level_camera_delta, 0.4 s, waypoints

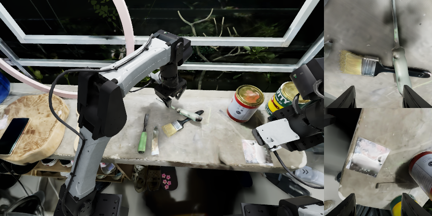R 306 435 195, -3 99 17, -34 -17 93, 47. L 20 509 380, 8 99 -7, 74 -2 67, 50. Camera 629, -3 83 56, 100 4 0

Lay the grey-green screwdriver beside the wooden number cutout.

R500500500500500500501 L532520523495476496501
